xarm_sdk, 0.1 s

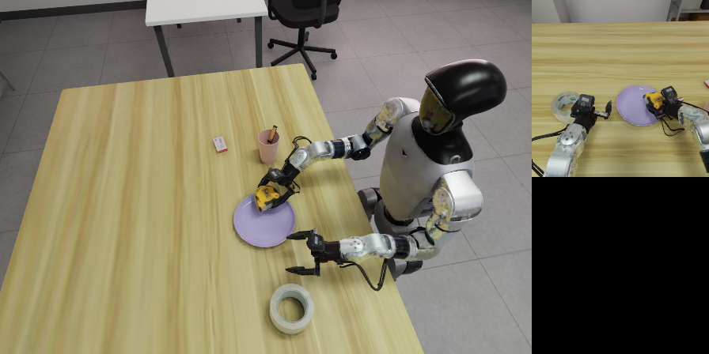R 378 -102 52, 73 35 -58, -42 91 1, 77. L 351 115 99, 93 -22 -29, 23 97 0, 84. Camera 469 428 904, -10 -58 -81, -99 16 0
right.set_servo_cartesian([377.6, -101.8, 51.7, 178.5, 54.5, -156.1])
right.set_gripper_position(774)
left.set_servo_cartesian([350.8, 114.9, 99.5, 179.9, 73.3, 166.9])
left.set_gripper_position(850)

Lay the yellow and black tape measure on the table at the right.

right.set_servo_cartesian([353.1, -127.0, 66.1, 178.8, 58.4, -161.4])
right.set_gripper_position(360)
left.set_servo_cartesian([350.7, 114.9, 99.4, 179.8, 73.3, 166.8])
